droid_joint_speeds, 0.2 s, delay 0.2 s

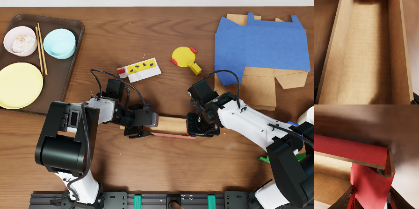R joints 33 98 53 -40 -13 32, 228 -67 34, -6 23 -97, -1 -97 -23, 30. L joints -11 108 43 -20 48 81, 253 76 14, -7 -73 -68, -100 8 1, 61. Camera 18 52 908, 33 1 -94, 0 -100 -1

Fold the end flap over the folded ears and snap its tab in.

[0.03, 0.00, 0.01, 0.01, 0.02, 0.02, 0.68, 0.00, 0.00, 0.00, 0.00, 0.00, 0.00, 0.32]
